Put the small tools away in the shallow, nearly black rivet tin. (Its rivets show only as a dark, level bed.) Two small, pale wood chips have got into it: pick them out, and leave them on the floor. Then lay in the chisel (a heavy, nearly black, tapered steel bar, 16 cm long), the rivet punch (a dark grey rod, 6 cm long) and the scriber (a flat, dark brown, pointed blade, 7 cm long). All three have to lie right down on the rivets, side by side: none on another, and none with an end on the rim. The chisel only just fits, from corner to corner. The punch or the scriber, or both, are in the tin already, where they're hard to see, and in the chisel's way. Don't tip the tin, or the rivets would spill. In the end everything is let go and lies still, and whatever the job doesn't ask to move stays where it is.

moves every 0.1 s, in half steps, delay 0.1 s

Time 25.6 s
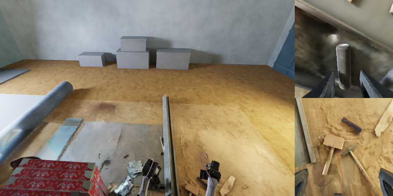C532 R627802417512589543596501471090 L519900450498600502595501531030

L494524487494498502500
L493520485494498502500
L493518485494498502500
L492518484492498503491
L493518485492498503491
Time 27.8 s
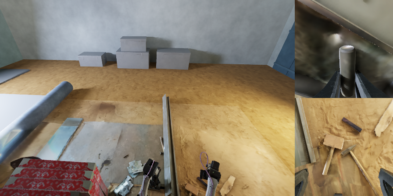C532 R627802417512589543596501471090 L518903448497600500594503534017

L516472510511452488490
L527472525515446487490
L534474533518446484490
L539474536520444483490
L540474537522444482490
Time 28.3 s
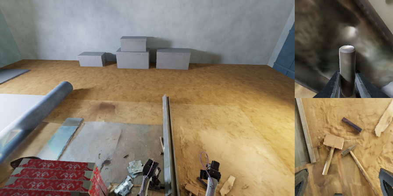C532 R627802417512589543596501471090 L519902448499600501580500560017

L540472539522444482490
L542470543522444482490
L540470546523442482490
L535478541522452484490
L527488537519462487490
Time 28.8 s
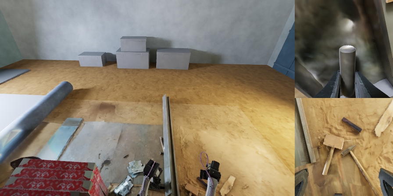C532 R627802417512589543596501471090 L524902450503600508556492583017

L519494532516476492490
L511500528513486496490
L507500521510492499490
L504496518508496499490
L503496516508498499490
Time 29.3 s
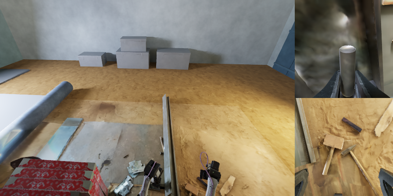C532 R627802417512589543596501471090 L526903453505599513544486589017

L502498514508500499490
L502496514508500499490
L502496514506500500490
L502496514506500500490
L502496514506500500490
L502496514506500500490
L502496514506500500490
